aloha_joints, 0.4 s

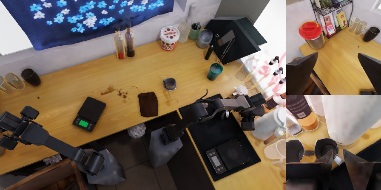R joints -94 108 76 -24 14 22, -76 -676 89, -28 -52 -81, -87 50 -2, 22. L joints 45 69 74 -44 0 0, 248 461 291, 55 56 -62, 71 -70 -1, 86. Camera -195 17 1143, 40 -15 -90, -36 -93 0
[0.790, 1.205, 1.295, -0.760, -0.003, 0.006, 1.00, -1.644, 1.883, 1.319, -0.417, 0.248, 0.379, 0.26]

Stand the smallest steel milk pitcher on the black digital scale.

[0.790, 1.205, 1.295, -0.760, -0.003, 0.006, 1.00, -1.651, 1.908, 1.321, -0.386, 0.241, 0.379, 0.21]
